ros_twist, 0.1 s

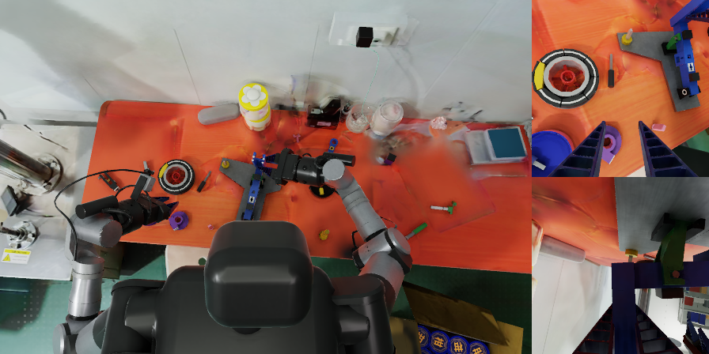R 459 -19 104, 32 81 -49, -95 25 -20, 20. L 319 254 163, 48 -47 -74, -44 -86 26, 38. Camera 41 -34 1244, 31 0 -95, -1 -100 0

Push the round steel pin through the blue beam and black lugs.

right_twist: {linear: {x: 0.000, y: 0.000, z: 0.000}, angular: {x: 0.00, y: 0.00, z: 0.00}}
right_gripper: {position: 0.000}
left_twist: {linear: {x: 0.092, y: -0.048, z: -0.087}, angular: {x: 0.42, y: 0.53, z: -0.06}}
left_gripper: {position: 0.036}
